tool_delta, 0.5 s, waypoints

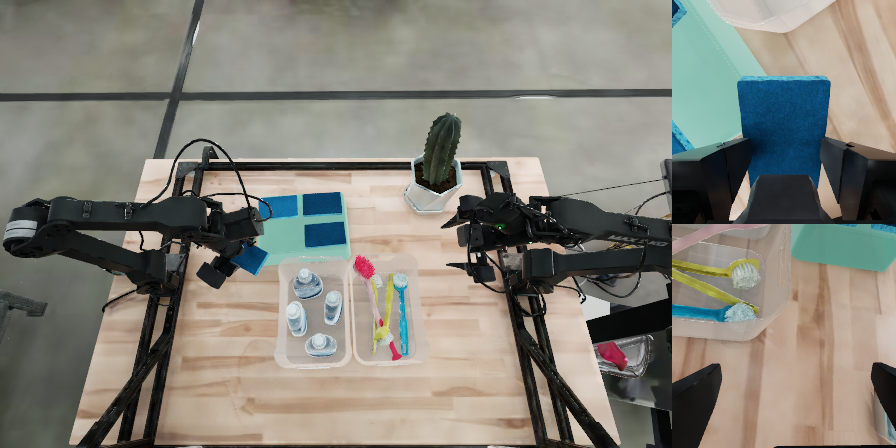R 248 758 301, -60 79 12, -7 -21 98, 79. L -226 818 303, 16 98 9, -49 16 -86, 52. Camera 928, -1 91 42, 100 1 0

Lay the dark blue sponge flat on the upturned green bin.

R500500500500500500501 L532419516483475440494
